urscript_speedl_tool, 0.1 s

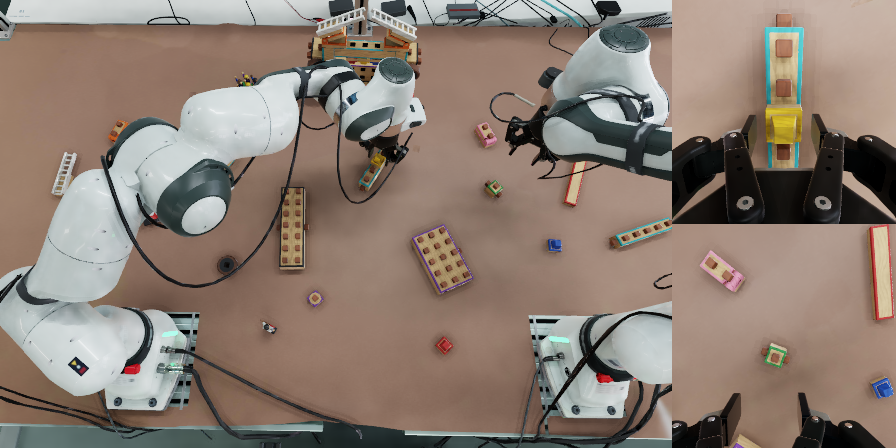R 432 839 456, 1 100 0, 86 -1 -51, 51. L 112 988 532, 0 100 0, 86 0 -52, 50. Camera 1044, -1 95 33, 100 1 0

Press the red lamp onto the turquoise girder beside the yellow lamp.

speedl(in_tool([0.000, 0.000, 0.000, 0.00, 0.00, 0.00]), a=5) # right
rq_move(108) # right
speedl(in_tool([-0.086, 0.094, -0.126, 0.00, 0.02, 0.05]), a=5) # left
rq_move(95) # left
